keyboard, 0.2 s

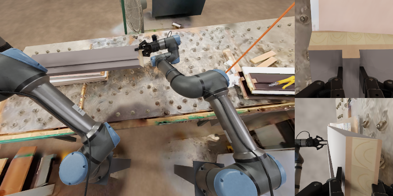R -105 651 734, -97 20 -10, 21 98 -5, 34. L -860 612 576, 1 100 -7, -9 7 99, 27. Camera 766, -3 89 46, 100 4 0

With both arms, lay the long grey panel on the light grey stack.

R> f3 x34 L> f3 w1 x27
